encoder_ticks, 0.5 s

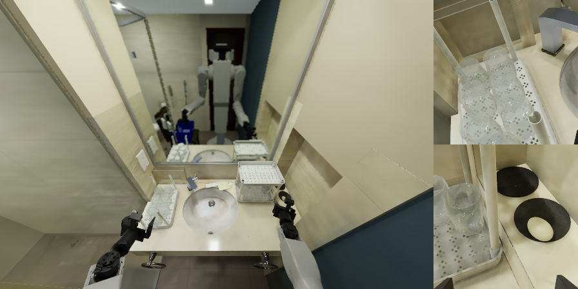R joints 16 -1 -6 97 -10 -15 -16, 526 -348 206, 84 -34 -42, -38 -92 -1, 61. L joints -30 6 27 -115 -8 14 30, 415 432 311, 91 -3 -41, -16 -95 -27, 89. Torso joints -47. Base. Camera 153 61 983, 79 1 -61, 0 -100 0
2226,2036,1975,3146,1930,1878,1862,61,1703,2117,2356,737,1954,2207,2394,89,-47,0,0,2048

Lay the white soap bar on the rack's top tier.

2141,2035,1962,2996,1921,1945,1810,62,1713,2107,2398,847,2022,2085,2405,89,-47,0,0,2048
